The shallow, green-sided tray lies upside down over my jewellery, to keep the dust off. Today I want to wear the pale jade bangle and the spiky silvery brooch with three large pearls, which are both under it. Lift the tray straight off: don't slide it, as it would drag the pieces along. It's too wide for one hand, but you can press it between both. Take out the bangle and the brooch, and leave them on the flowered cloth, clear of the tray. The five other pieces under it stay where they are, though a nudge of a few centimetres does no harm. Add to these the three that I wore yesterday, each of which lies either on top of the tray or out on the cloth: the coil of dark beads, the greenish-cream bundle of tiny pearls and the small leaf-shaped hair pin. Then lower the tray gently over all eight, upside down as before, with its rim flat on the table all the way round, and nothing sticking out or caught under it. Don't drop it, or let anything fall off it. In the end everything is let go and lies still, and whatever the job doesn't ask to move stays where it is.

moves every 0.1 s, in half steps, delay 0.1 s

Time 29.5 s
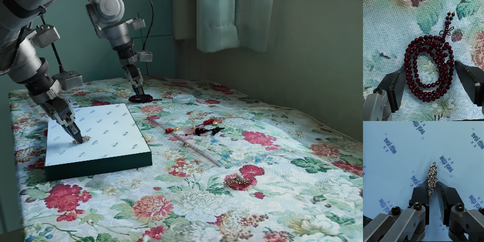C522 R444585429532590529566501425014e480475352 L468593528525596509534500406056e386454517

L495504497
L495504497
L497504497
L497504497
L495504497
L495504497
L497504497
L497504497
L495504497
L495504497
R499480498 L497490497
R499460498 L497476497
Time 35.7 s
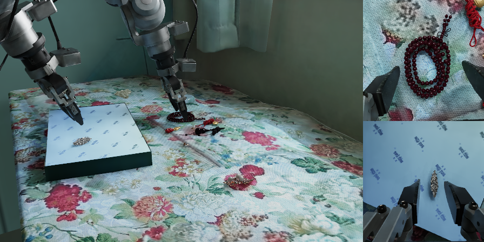C522 R444573429532590528565501424032e479462353 L501591485526596509532500405072e409466502

hold
hold
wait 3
R499508498496502506500
R501516496489502512500
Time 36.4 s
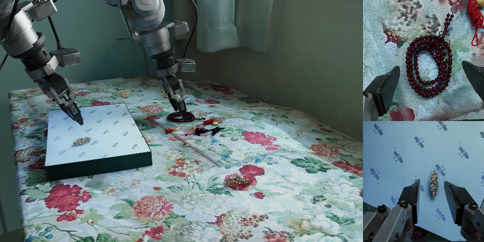C522 R443574428529592526565501424032e479462352 L500591486526596509532500405072e409466503

R506526500486504515500
R508532499487504513500
R508530499489502512500e504538486
R504524501494502506500e505542484
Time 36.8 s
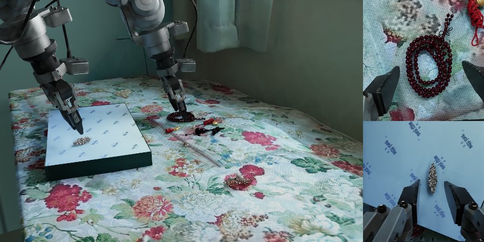C522 R444579427521596518565500424032e480464351 L500591486526596509532500405072e409466503

R505520503
R499518503
R500516500
R500518500e501526491
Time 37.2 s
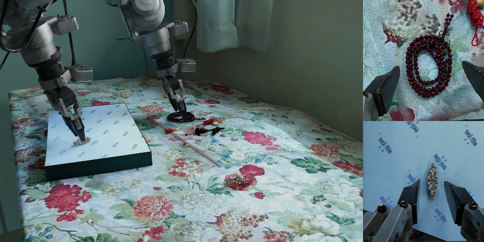C522 R444583427521596517564500423032e480470350 L500591486526596509532500405072e409466503

R502518499e501528489
R499514498
R502506499499500503467
R503504501499500503467
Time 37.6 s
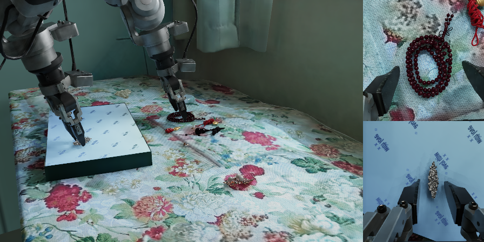C522 R444585428520596517564500423023e480473350 L500591486526596509532500405072e409466503

R505504496500502500478
R503504497500500500491
R501504497500500500492
R501504497500500500492
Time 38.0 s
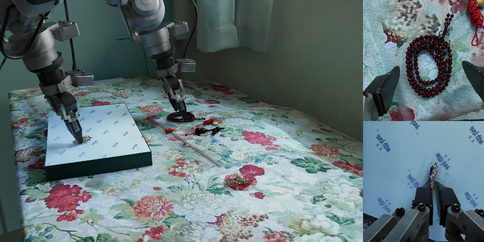C522 R444585428520596517564500423009e480473349 L500591486526596509532500405072e409466503

R503504497
R503504497
R501504497
R501504497
R503504497
R503504497
R501504497
R501504497
R503504497
R503504497
R501504497
R501504497
R503504497
R503482497 L500482500
R501458497 L500464500
R530438500499490498494 L494440515501496497500
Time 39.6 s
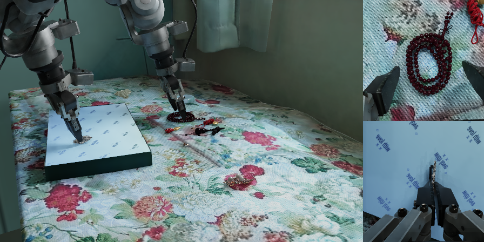C522 R445580427519597516565500424004e480469345 L499587486526596509532501405072e406463505

R557430506499478498500 L486428526501492497500
R580454505501474497500e493478416 L470452542503488495494e448486541
R584480505504474499500e492500420 L462480549503486495494e443506545
R570500500501478502496 L455502543499486498488
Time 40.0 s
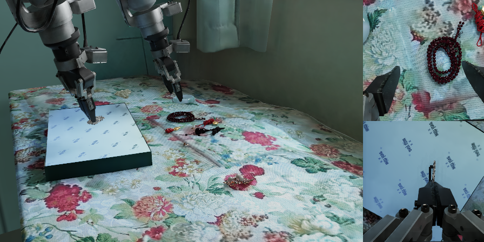C522 R456573427516597520578500437004e479464336 L494579494527595513539501408068e400460509

R571500499500478500496 L460500543501486497490
R580498500499474498496 L460496551503486495493
R577500495499478498496 L460498550503486497500e450512532
R577500497499478498496 L458498550503486497500e447518531
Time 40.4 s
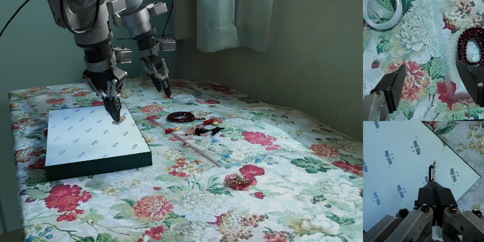C522 R469573428512597523588500453004e478462328 L486580505527595517548502412058e390461516

R577500497499476498496e493468492 L459498546501486496500
R577498497499480498496e495458504 L461498547501486496500
R580498494499478496496 L460498550501486497500
R583500495499474498496 L457496555503486497500
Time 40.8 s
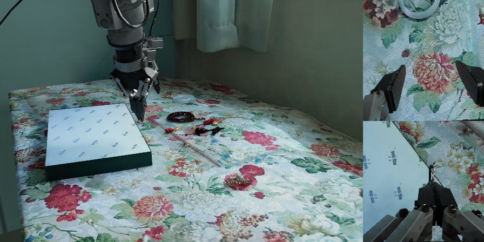C522 R481573428507596525595501470004e477456327 L477580514528594520556501417058e380463521

R578500493499478496496e495452529 L461496553503486497500e446516521
R582500491499478496496e496462533 L460498550503486497500e445520519
R580502494497474499496 L457500548501486496500
R582502493497478497496 L461500547501486496500
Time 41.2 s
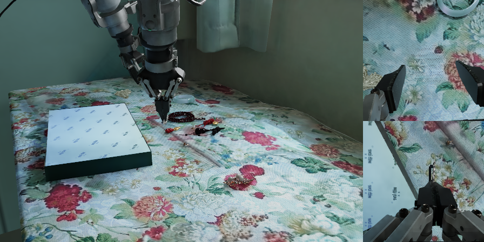C522 R494573427501597526599501490004e476450333 L469579525528593525564502423058e370465524

R564520497499486496496 L460498551501486496500
R546540497499490498496e503496547 L459496554503486497500
R530548494500492500496e503496552 L460498551503486497500
R522546490 L463498546503486497500e456514507
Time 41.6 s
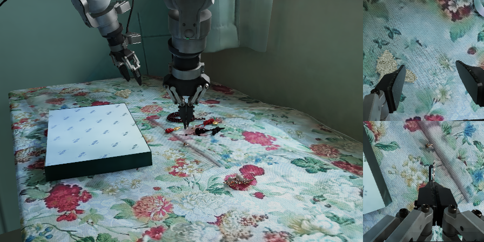C522 R504579428500596527600500499004e477450340 L460580536527592529572501430058e360466526

R515540493 L466498543503488497500e456516507
R501540496 L470498537501490497500
R501532497e503506527 L480498528501492497500
R503530497e500500530 L486496522501494497500
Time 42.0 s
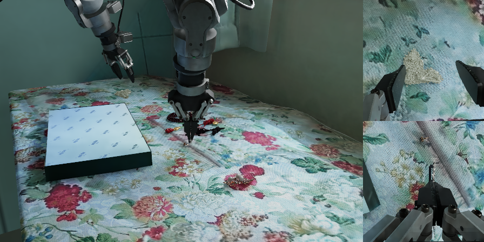C522 R504585428500596527600500499004e478451344 L454580543526591532576501435058e354468527

R504526494 L491498516499494498500
R505522496 L492498513
R501520497 L494498513
R502518499 L494498513501496497500
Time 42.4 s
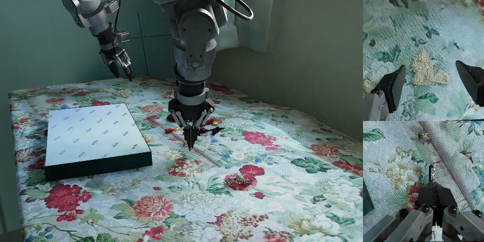C522 R505589427500596526600500499004e478452348 L452580545526591532577500436058e352468527

R504518499e499504517 L496496512
R501518497e500502519 L495498510
R503514495 L494498508
R503508497497500499523 L497498505
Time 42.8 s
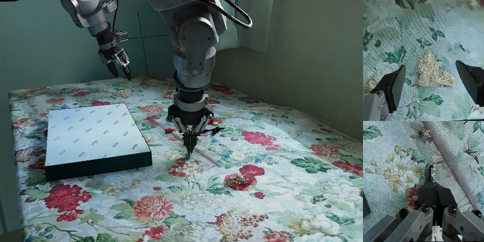C522 R505592427500596526600500499004e478453350 L451580547526591533578500437058e351468527

R502504499500500500523 L501498504
R502502499500500500519 L503498501
R501502497500500500506
R501504497
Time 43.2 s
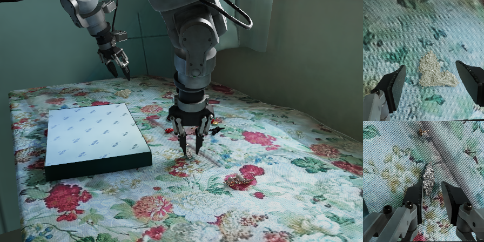C522 R505592428500596526600500500026e478453351 L451580547526591533578500437058e350468527

R501504497
hold
hold
hold
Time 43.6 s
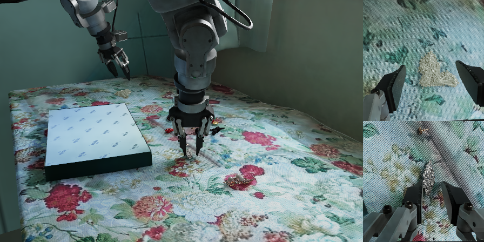C522 R505593427500597526600500500026e478453351 L451579547527591533578500437058e351468527

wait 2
L503522501
L503538503
L497546503
L497532503
L498526501
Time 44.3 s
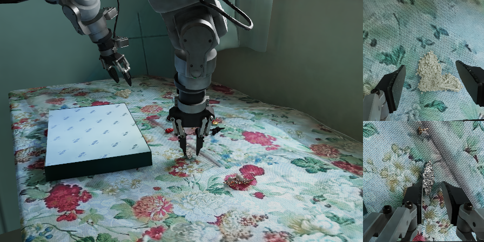C522 R505593427500597526600500500026e478453351 L451586548527591533578500437058e353470527

L500524500
L498524501
L498520501
L498518501
